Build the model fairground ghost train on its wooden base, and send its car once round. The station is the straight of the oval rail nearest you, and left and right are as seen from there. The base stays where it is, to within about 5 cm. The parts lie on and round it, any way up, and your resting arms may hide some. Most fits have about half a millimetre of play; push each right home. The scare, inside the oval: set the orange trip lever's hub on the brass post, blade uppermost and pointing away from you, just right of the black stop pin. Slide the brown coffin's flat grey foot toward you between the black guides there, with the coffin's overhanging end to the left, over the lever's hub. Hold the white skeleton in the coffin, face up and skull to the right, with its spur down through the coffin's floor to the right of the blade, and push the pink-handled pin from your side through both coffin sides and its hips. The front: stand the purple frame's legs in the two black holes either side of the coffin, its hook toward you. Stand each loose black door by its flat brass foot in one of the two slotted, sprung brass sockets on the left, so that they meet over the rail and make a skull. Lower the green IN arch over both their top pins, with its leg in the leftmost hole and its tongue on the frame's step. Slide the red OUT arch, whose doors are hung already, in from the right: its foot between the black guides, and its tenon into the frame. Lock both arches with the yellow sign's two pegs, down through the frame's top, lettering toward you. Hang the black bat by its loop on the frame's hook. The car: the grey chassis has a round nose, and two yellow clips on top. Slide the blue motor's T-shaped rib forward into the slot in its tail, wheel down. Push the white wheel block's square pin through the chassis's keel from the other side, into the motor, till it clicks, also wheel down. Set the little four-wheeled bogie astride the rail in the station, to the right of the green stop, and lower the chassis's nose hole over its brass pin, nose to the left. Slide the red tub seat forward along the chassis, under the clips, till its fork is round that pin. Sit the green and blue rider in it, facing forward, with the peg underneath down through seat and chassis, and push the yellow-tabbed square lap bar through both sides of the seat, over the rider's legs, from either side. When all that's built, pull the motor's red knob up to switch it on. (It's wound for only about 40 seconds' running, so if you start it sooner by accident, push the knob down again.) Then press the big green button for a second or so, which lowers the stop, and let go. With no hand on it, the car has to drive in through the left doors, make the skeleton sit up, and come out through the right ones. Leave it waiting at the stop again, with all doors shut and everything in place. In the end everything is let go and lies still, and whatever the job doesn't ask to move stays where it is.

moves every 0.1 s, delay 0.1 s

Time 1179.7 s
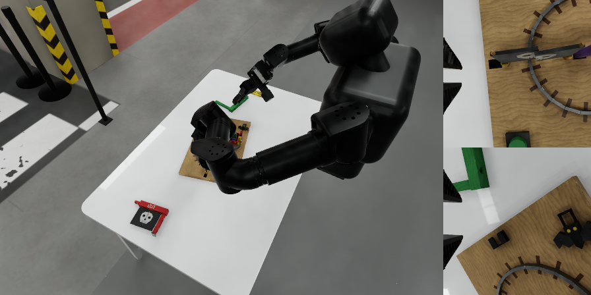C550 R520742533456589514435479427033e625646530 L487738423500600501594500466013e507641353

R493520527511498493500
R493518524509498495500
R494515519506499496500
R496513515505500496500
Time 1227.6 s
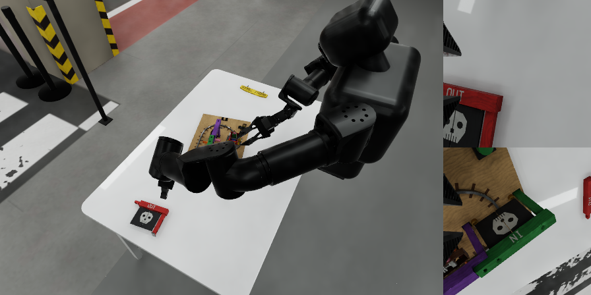C550 R521728451424564489449451570027e625672512 L445743391476597505482500402039e506632345

L490512489498508502500
L491513486498508501500
L492510490498507501500
L495507492499504501500
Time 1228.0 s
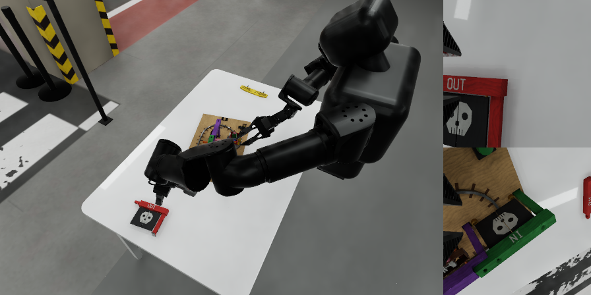C550 R521728451424564489449451570027e625672512 L441747386475597506471498404039e506633348

L497508497
L497508498
L497508499499501501500
L497508499
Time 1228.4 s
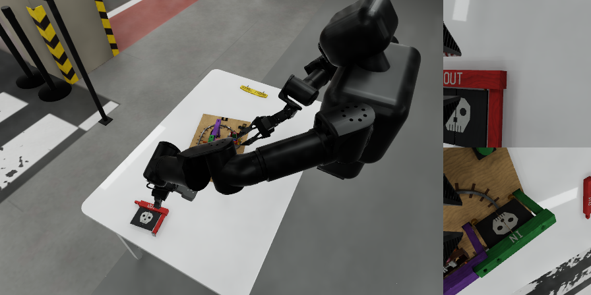C550 R521728451424564489449451570027e625672512 L440750385474596506470498405039e506635350

L498508499
L497508499500502500500
L498505500
L500502499
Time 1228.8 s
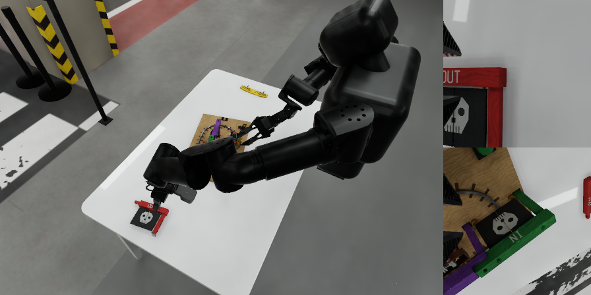C550 R521728451424564489449451570027e625672512 L439753385474596506468498405039e506637352

hold
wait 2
L499507500
L498512501
L498515501
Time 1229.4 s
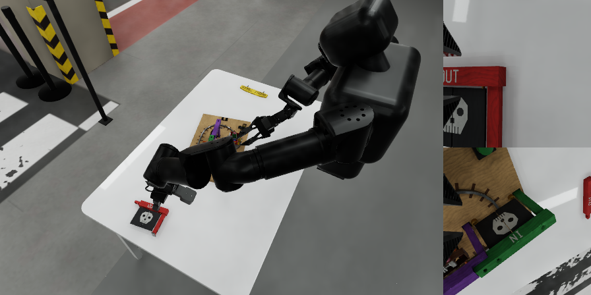C550 R521728451424564489449451570027e625672512 L438754385474596507468498405039e506638354

L496514500
L497509500
L498507499
L498508500
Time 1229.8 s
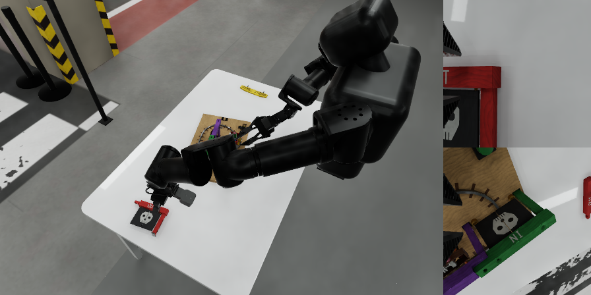C550 R521728451424564489449451570027e625672512 L437759385474596506468498405039e507642360

L498509501
L498508500
L498506499
L499506499
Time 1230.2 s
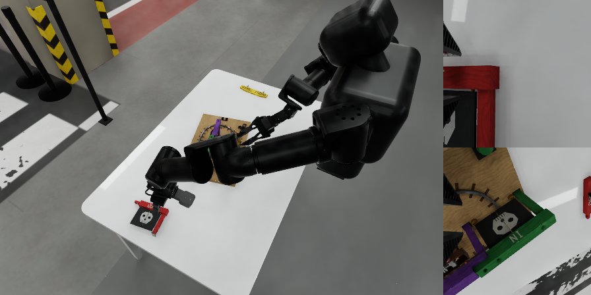C550 R521728451424564489449451570027e625672512 L436762385474596506468498405039e508646364

L499507500
L499506501
L499503500
hold
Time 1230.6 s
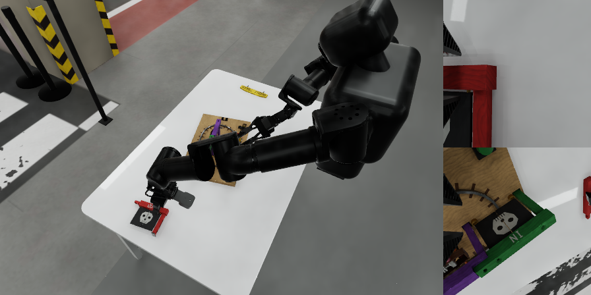C550 R521728451424564489449451570027e625672512 L436764386474596506468498405039e509648367

L500501500499500500461
L501501501500500500461
L501501501500500500470
L501500500500500500477
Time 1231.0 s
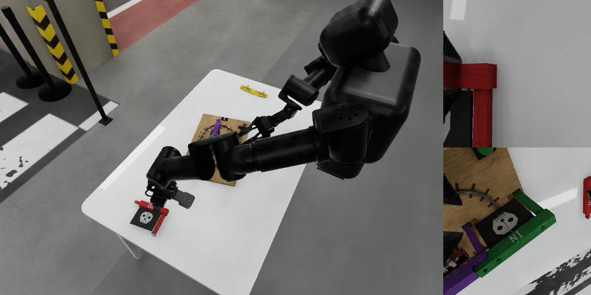C550 R521728451424564489449451570027e625672512 L436764385474596506468497405024e509649368

L501500501500500500477
L500500501500500500477
L500500501
hold
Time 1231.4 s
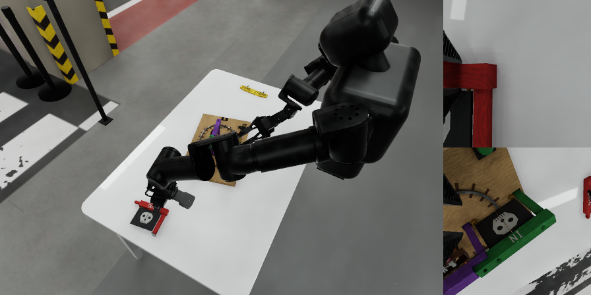C550 R521728451424564489449451570027e625672512 L436764385474596506468497405024e509648367

hold
hold
hold
R501498505492501498510 L500494500
R502496509484502496510 L500488500
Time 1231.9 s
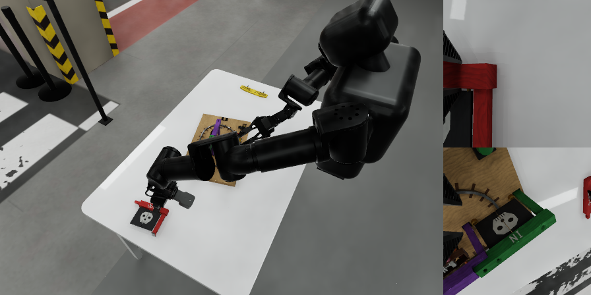C550 R521728451424564488448453572028e626671513 L436764385474596505468497405024e509647366

R501495516482504496508 L501477499
R501495515482504496500 L504470498
R501497513484504496500 L515471498503501501490
R499497512487503497500 L524474500504501502490
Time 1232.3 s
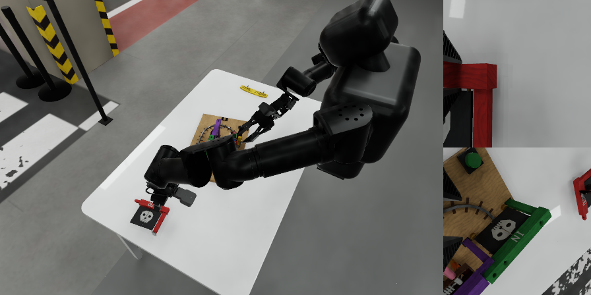C550 R522726455428564472449479583036e634667518 L440754383474596506468497405024e507638352

R500498509488503497500 L528478499503501501490
R500498510489503497500 L529478504503502501490
R501498509488502497500 L529477505504502502490
R500498509488503498500 L529478505504502502490
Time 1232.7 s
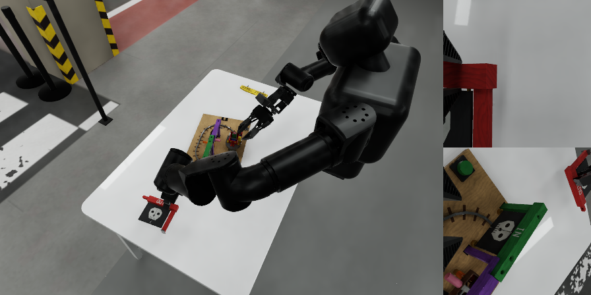C550 R523724456430561463451497587036e638664520 L452746383472596510467500406024e510631333

R500499510488503497500 L529479506504502502490
R501499508488502497500 L529479509504502502490
R500498510488503497500 L528480508504501502490
R501499508488503497500 L528481511504502503490
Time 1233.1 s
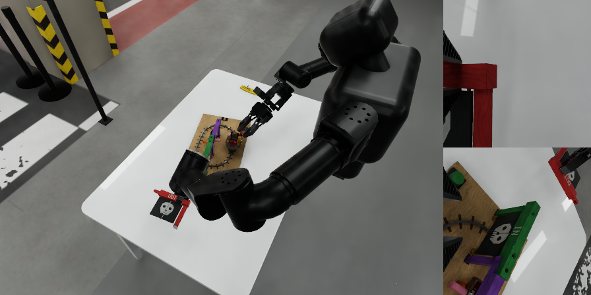C550 R523723458432557455453513587036e641662521 L463739385471595514465503406024e516628322

R501498508488503497500 L528482513504502503490
R501498508488502497500 L529482514504502502490
R500499509488502497500 L527483516504501503490
R500499509488503497500 L526484518504501503490
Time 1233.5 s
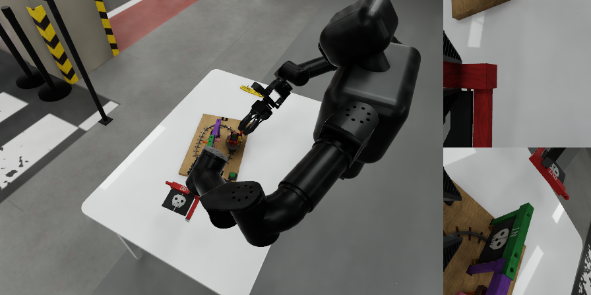C550 R524722460433551446457533584036e643662521 L476732391468592520463507407024e522627314

R500499508488503497500 L528486519504502502490
R500499508488503497500 L527487520503502502490
R500499508488503497500 L526488522503502502490
R500498507488502497500 L525489523504502503490e503507498
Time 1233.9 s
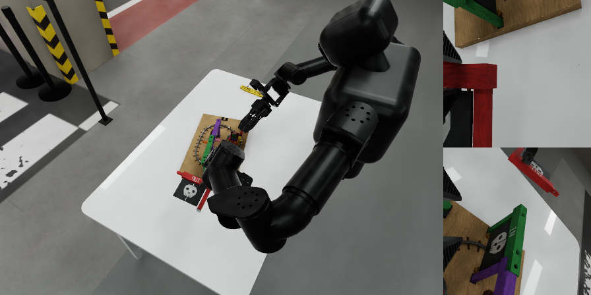C550 R524721463433544440462550578036e644662521 L488727399466591525461510409024e524628312

R500498507488502497500 L525491524504502503490e501509501
R500498508488503497500e501507495 L526492525504501502490
R500499508488503497500e501507494 L524492527503502502490
R501499507488502496500 L524493528503502501490
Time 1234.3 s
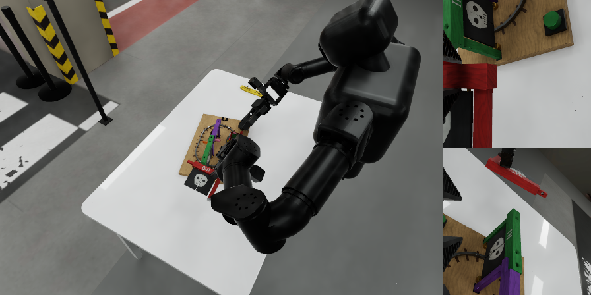C550 R524720464433535434466565569036e644663520 L498723409463588530458513410024e523631314

R501499508488502496500 L523494529503501501490
R500498508488502497500 L522495528503502502490
R500498508488503497500 L522497529503502502490
R500498508488503497500 L522498529503501501490
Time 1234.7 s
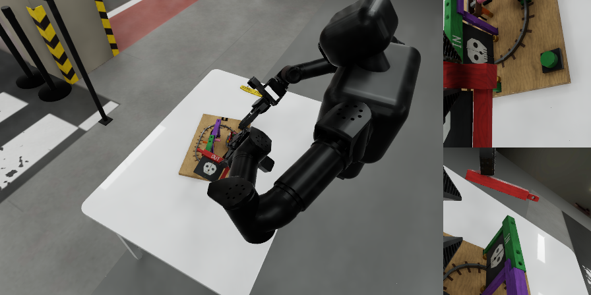C550 R525719467433528431471576558036e644665519 L505721420462586534457516411024e519634320

R501498507488502497500 L522498529502502501490
R501499508487502496500 L520498530502502501490e492520525
R500498508487502496500 L519498532503501501490e493523527
R499497509488502497500 L517498532503500502490
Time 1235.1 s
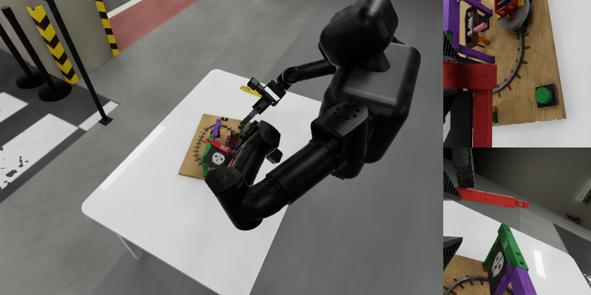C550 R525717469432517428478588542036e643666518 L515720433461584538455519413024e514641332

R495498503492502498500 L516499532
R492501497496501499500 L516499533502501501490
R491500494 L513499531503501501490
R494500497 L507500519
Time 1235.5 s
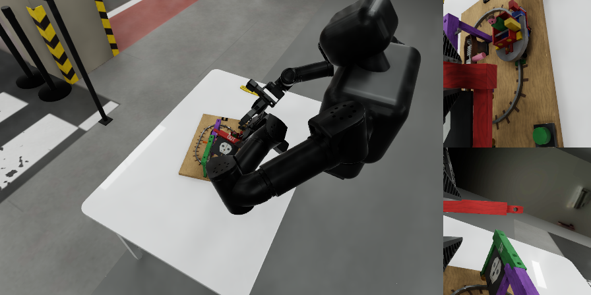C550 R523717469431512428480591535036e641668517 L521720444461583540454520414024e511647342

R498500499 L505500515
L504499516
L505499517501500501490e502511515
L503500514e503511510
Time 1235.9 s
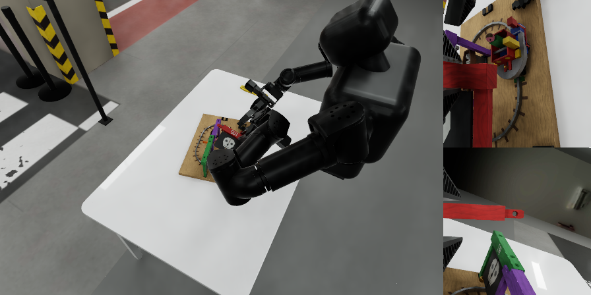C550 R522717469431512428479591535036e639669516 L524720452460582541453521414024e511650350

L502501510
L500500508501500501490
L500500507
L500500508
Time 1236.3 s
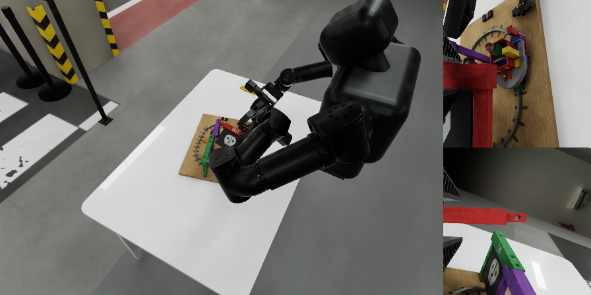C550 R522717469431512428480591535036e639669516 L525720455460582542453521414024e512653353

L500500509
L499500508
L499500506
L499499503
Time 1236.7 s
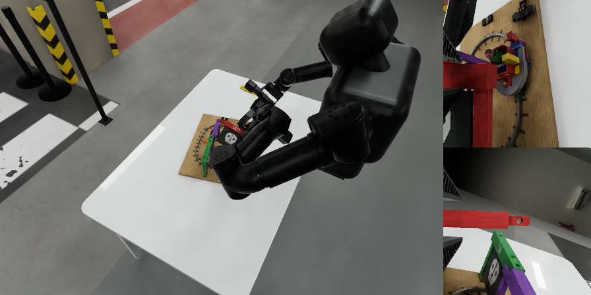C550 R522717468431512428480591535036e639669516 L526721458460581542453521414024e512654356

L498499501
L498499500
hold
L498499501
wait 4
R497501497499501499500
R494502493
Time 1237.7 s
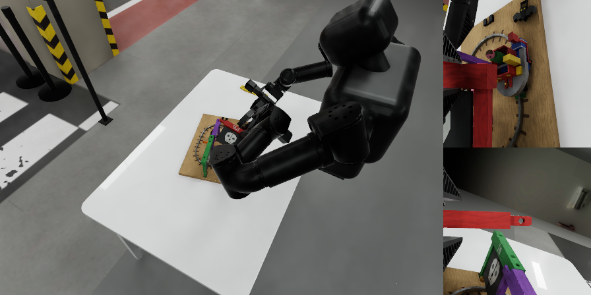C550 R522717469431513429480592535036e639669516 L526720458460581542453521414024e512654357

R492501490498500499500
R491501490499500498500
R491500493
R492499493
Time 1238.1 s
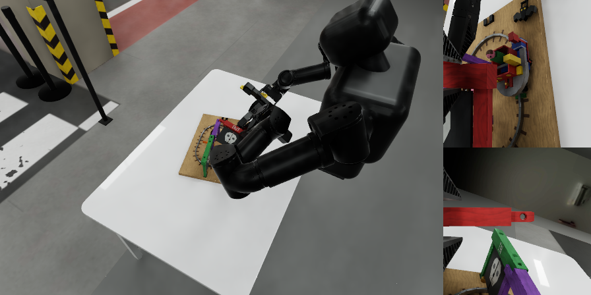C550 R520718465431514429483592534036e637670515 L526720458460581542453521414024e512654357

R493500494
R493500495
R495500496
R495500496
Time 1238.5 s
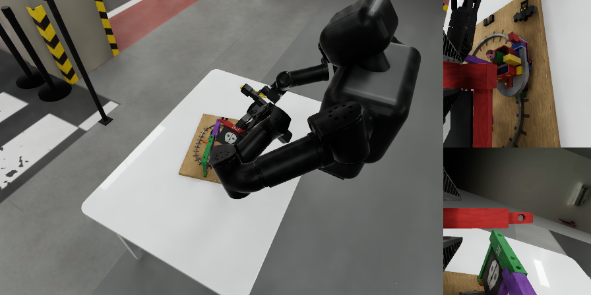C550 R517718462431513428483592534036e635672513 L526720458460581542453521414024e512654357

R494500495
R494500496
R496499498
R498500501
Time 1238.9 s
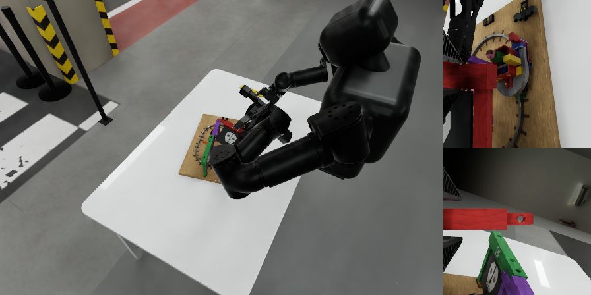C550 R516719461432513428483592534036e634672513 L526720458460581542453521414024e512654357

R498499501499500501464
R499499500499500501464
R498499500500500500473
R499499501500501500481
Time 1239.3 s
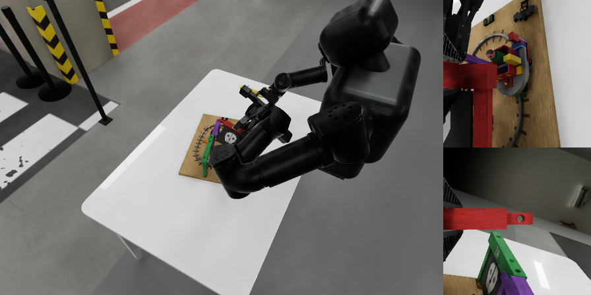C550 R516719461432513428482593533020e634673513 L526720458460581542453521414024e512654357

R499499500500500500481
R500499500500500500481
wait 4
L501501500500501500514
L501501500500501500512
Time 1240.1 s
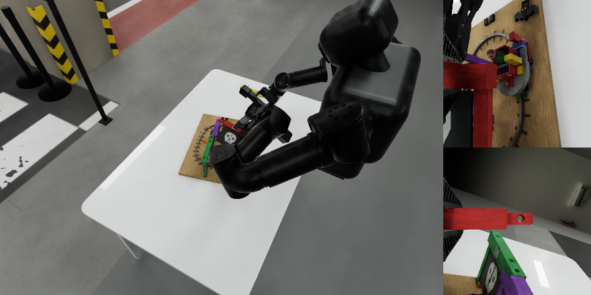C550 R516719461431513428483593534020e634672513 L525720458459581542453521414024e512654357

L501501499500500500510
L499501498
hold
hold
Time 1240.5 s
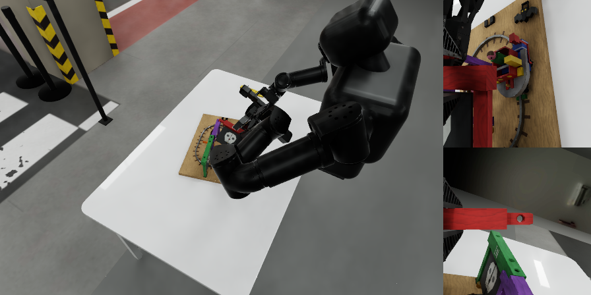C550 R516719461431513428483593534020e634672513 L526720458460581542453521414034e512654356

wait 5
L502495497
L505490495
L508483494
L509479492
L496474495505500496500
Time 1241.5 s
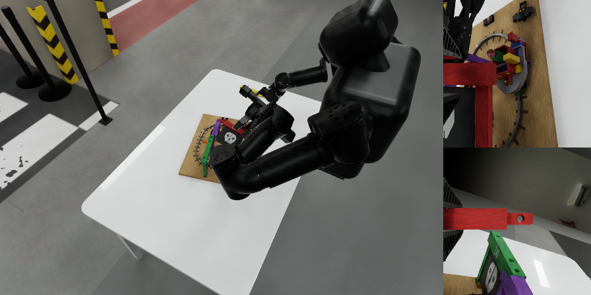C550 R516719461431513428483593534020e634672513 L529715455460582541453520414034e511651353

L483472497508500491500
R505498505501499501490 L471477499511499489500
R510497509502498501490 L470484502513499487500
R517496518507495501490 L469492501512499486500
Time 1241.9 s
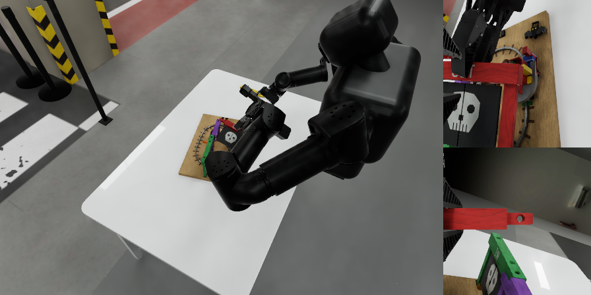C550 R517718462432513428481592534020e635671514 L523709454472581551457537418034e511645342

R521494523509492502490 L468494502512498487500
R521493529512490503490 L469497502512498487500e508494477
R520494530514489503490 L471500501511499487500
R512496520509493502490 L480501500507499492500
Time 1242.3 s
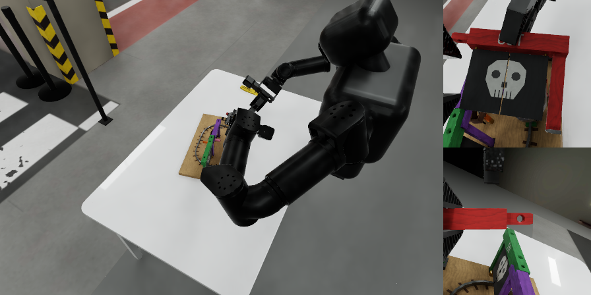C550 R525716471441521422474586543020e637664520 L512707455488575565468559426034e514641330

R510496519509492502490 L479503501507498492500
R514499522513489502490 L479506503510499487500
R511497530516488504490 L468511500511498486500
R509498526515488504490 L467513500512499486500
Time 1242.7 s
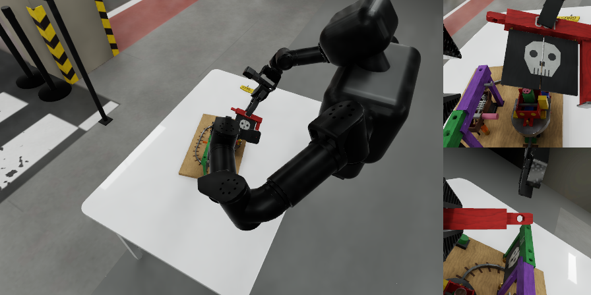C550 R532715482453534419462575554020e635657525 L503710455500565576482575436034e515641329

R507500522514488503490 L467517500511499486500
R506501523515488503490 L467521500509498487500
R503501522515487504490 L473521500507498490500
R501501521515487504490 L480520500505499493500
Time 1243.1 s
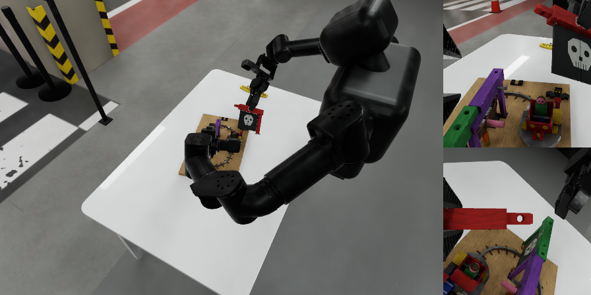C550 R535716491466549420448561559020e632651528 L491717455510552585497586448034e513645335

R498502519515488504490 L490511500502500497500
R497503517514488504490 L496504500
R495504517514487504490 Le502504500
R494505517515487503490 Le502504499
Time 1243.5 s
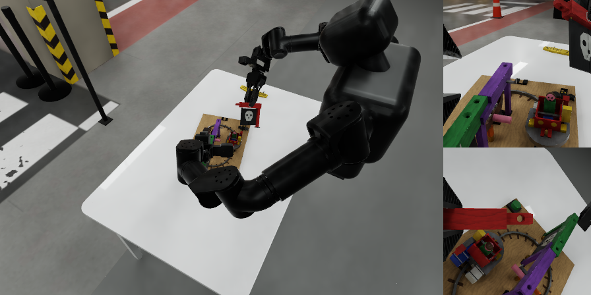C550 R534717498477563426434545560020e627648529 L489720455511550586499586449034e513647339

R492505516515488503490 L501498502
R491506515514487504490 L501498502
R489508516514487504490
R487509516515487504490
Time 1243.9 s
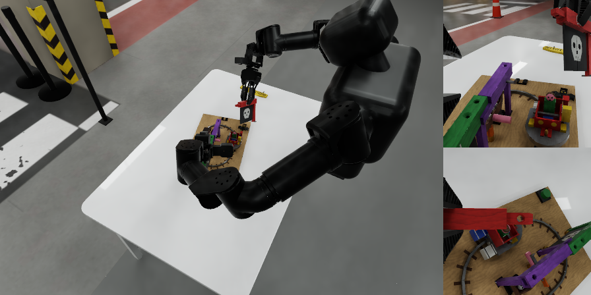C550 R531720505486577438421530554020e620647529 L489719455511550586499586450034e513648339

R484510516515487504490
R482511515514487503490e478503493
R479513515514488503490e476504491
R476513514514488504490
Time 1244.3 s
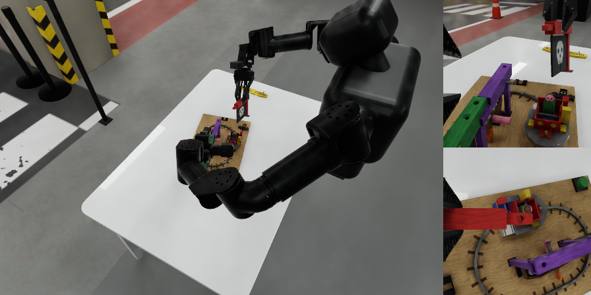C550 R525724511492587451412517544020e613647527 L489719455511550586499587450034e513648339

R473515515514488504490
R472516514513489503490
R481511509509493502490
R483509507507495501490
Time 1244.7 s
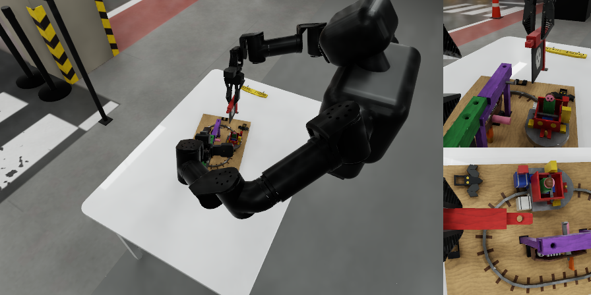C550 R515731515494594467405505531020e601648522 L489719455511550586499587450034e513648339

R483510508506495501490
R483509505505496501490
R487507506504497501490
R490505505503498501490
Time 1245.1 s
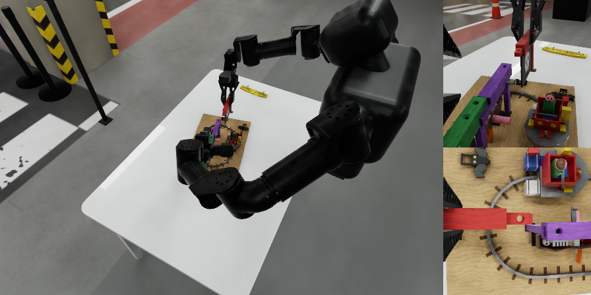C550 R509734517495596473403502526020e595648518 L489719455511550586499587450034e513648339

R493505502
R495505499502499501490
R495505497
R495505496
